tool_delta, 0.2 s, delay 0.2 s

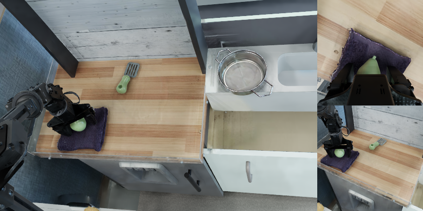R -368 663 304, 0 100 1, 94 0 35, 56. Camera 686, -24 87 43, 96 27 0

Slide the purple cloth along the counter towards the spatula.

R482551501500499499501
